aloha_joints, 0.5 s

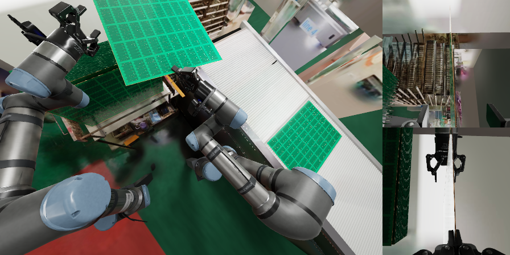R joints -69 -70 -127 19 103 -91, 478 -198 329, 83 56 4, -5 0 100, 4. L joints -86 -110 -86 15 49 -90, 742 46 330, 79 -61 0, 0 0 100, 70. Camera 182 -100 674, 18 -23 -96, -32 -93 16
[-1.501, -1.911, -1.493, 0.260, 0.848, -1.575, 0.80, -1.205, -1.219, -2.215, 0.334, 1.803, -1.591, 0.04]

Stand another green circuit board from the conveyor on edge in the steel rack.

[-1.501, -1.911, -1.493, 0.260, 0.848, -1.575, 0.80, -1.195, -1.214, -2.214, 0.328, 1.803, -1.590, 0.00]
